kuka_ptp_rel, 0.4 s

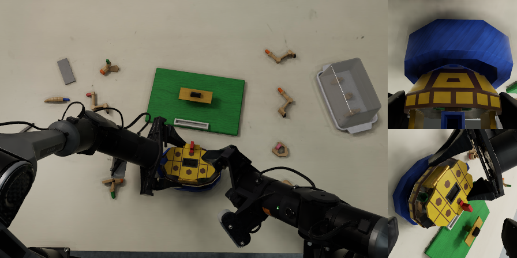R joints 59 67 -23 -39 4 -38, 163 -47 145, 42 59 -69, 55 44 71, 99. L joints -24 106 -40 -78 46 -39, 208 37 52, -11 -70 -70, 99 -13 -1, 84. Camera 7 -7 865, 33 1 -94, 0 -100 -1

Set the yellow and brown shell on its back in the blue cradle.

R: GRIP(99.5)
L: PTP_REL {A1 0.04, A2 1.71, A3 0.25, A4 -2.08, A5 -0.34, A6 2.88}
L: GRIP(73.9)
